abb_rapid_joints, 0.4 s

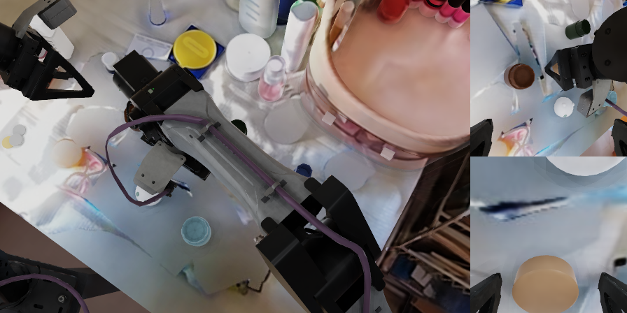R joints 56 146 126 -69 0 -105, 279 100 14, 1 2 -100, 34 94 2, 73. L joints 12 100 78 -75 43 40, 307 258 164, 5 -68 -73, -45 -67 60, 86. Camera 112 -25 704, 25 6 -97, 23 -97 0
T_ROB_R: MoveAbsJ [55.7,146.2,126.4,-68.9,0.2,-104.6], vmax, fine, tool0;
T_ROB_R: g_MoveTo 72.9;
T_ROB_L: MoveAbsJ [11.9,99.7,77.9,-75.4,43.0,40.2], vmax, fine, tool0;
T_ROB_L: g_MoveTo 86.0;

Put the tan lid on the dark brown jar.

T_ROB_R: MoveAbsJ [55.0,140.3,124.5,-71.8,-1.4,-102.5], vmax, fine, tool0;
T_ROB_R: g_MoveTo 74.5;
T_ROB_L: MoveAbsJ [9.4,98.1,76.2,-76.3,41.3,32.0], vmax, fine, tool0;
T_ROB_L: g_MoveTo 86.8;
